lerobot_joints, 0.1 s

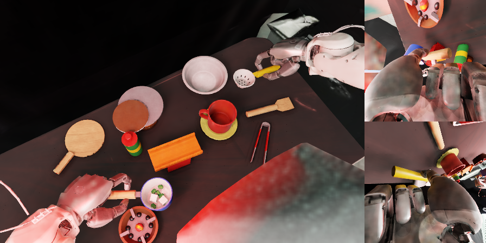R joints 80 -71 -7 71 -86 0 19, 489 -403 98, 7 40 -91, -99 15 -1, 16, tips -41 -85 195, -38 -108 195, -23 -78 100, -3 -80 92, 15 -86 82. L joints 59 -75 19 113 -103 12 16, 346 157 156, -19 -42 -89, 88 -46 3, 16, tips -40 88 191, -40 114 194, -19 78 98, 0 79 92, 19 85 82. Camera 203 79 817, 34 -20 -92, -51 -86 0
{"right_j1.pos": 79.9, "right_j2.pos": -70.8, "right_j3.pos": -7.4, "right_j4.pos": 71.1, "right_j5.pos": -86.0, "right_j6.pos": 0.2, "right_j7.pos": 18.9, "right_grip.pos": 17, "right_thumb_x.pos": -41.2, "right_thumb_y.pos": -84.8, "right_thumb_z.pos": 194.8, "right_index_x.pos": -38.3, "right_index_y.pos": -108.0, "right_index_z.pos": 195.1, "right_middle_x.pos": -22.8, "right_middle_y.pos": -78.2, "right_middle_z.pos": 100.2, "right_ring_x.pos": -2.8, "right_ring_y.pos": -80.1, "right_ring_z.pos": 92.4, "right_little_x.pos": 15.1, "right_little_y.pos": -86.0, "right_little_z.pos": 81.7, "left_j1.pos": 58.9, "left_j2.pos": -75.4, "left_j3.pos": 18.6, "left_j4.pos": 112.7, "left_j5.pos": -103.3, "left_j6.pos": 11.7, "left_j7.pos": 16.2, "left_grip.pos": 17, "left_thumb_x.pos": -39.7, "left_thumb_y.pos": 88.0, "left_thumb_z.pos": 191.1, "left_index_x.pos": -40.1, "left_index_y.pos": 113.9, "left_index_z.pos": 193.8, "left_middle_x.pos": -19.0, "left_middle_y.pos": 78.2, "left_middle_z.pos": 98.1, "left_ring_x.pos": 0.5, "left_ring_y.pos": 79.2, "left_ring_z.pos": 92.4, "left_little_x.pos": 19.1, "left_little_y.pos": 85.2, "left_little_z.pos": 81.6}

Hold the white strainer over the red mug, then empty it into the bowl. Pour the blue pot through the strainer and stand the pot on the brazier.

{"right_j1.pos": 84.3, "right_j2.pos": -71.8, "right_j3.pos": -7.1, "right_j4.pos": 79.6, "right_j5.pos": -92.2, "right_j6.pos": 5.0, "right_j7.pos": 20.0, "right_grip.pos": 0, "right_thumb_x.pos": -41.2, "right_thumb_y.pos": -84.8, "right_thumb_z.pos": 194.8, "right_index_x.pos": -38.3, "right_index_y.pos": -108.0, "right_index_z.pos": 195.1, "right_middle_x.pos": -22.7, "right_middle_y.pos": -78.1, "right_middle_z.pos": 100.3, "right_ring_x.pos": -2.8, "right_ring_y.pos": -80.1, "right_ring_z.pos": 92.4, "right_little_x.pos": 15.0, "right_little_y.pos": -86.1, "right_little_z.pos": 81.7, "left_j1.pos": 61.2, "left_j2.pos": -65.3, "left_j3.pos": 19.7, "left_j4.pos": 113.0, "left_j5.pos": -98.5, "left_j6.pos": 18.2, "left_j7.pos": 5.3, "left_grip.pos": 0, "left_thumb_x.pos": -39.7, "left_thumb_y.pos": 88.0, "left_thumb_z.pos": 191.2, "left_index_x.pos": -40.1, "left_index_y.pos": 113.9, "left_index_z.pos": 193.8, "left_middle_x.pos": -19.0, "left_middle_y.pos": 78.2, "left_middle_z.pos": 98.2, "left_ring_x.pos": 0.5, "left_ring_y.pos": 79.2, "left_ring_z.pos": 92.5, "left_little_x.pos": 19.1, "left_little_y.pos": 85.2, "left_little_z.pos": 81.6}
